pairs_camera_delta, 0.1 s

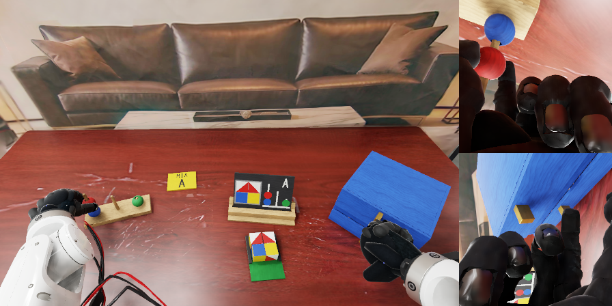R 351 215 526, 68 40 62, 38 53 -76, 25, tips -53 -138 167, -25 -167 161, -30 -151 102, -14 -149 95, -3 -130 70. L -373 137 666, 30 9 95, -90 -30 32, 27, tips -25 136 201, -10 164 190, -1 133 118, 2 131 100, 14 126 83. Camera 616, 0 -73 -68

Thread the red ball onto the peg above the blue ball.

R: position x=+0 y=+0 z=+0 rotation rx=+0.0 ry=+0.1 rz=+0.0 grip=+3 thumb thumb_x=+0 thumb_y=+0 thumb_z=+0 index index_x=+0 index_y=+0 index_z=+0 ring ring_x=+0 ring_y=+0 ring_z=+0 | L: position x=+1 y=+6 z=+5 rotation rx=-0.1 ry=+0.1 rz=-0.2 grip=-17 thumb thumb_x=+0 thumb_y=+0 thumb_z=+0 index index_x=+0 index_y=+0 index_z=+0 middle middle_x=+0 middle_y=+0 middle_z=+0 little little_x=+0 little_y=+0 little_z=+0
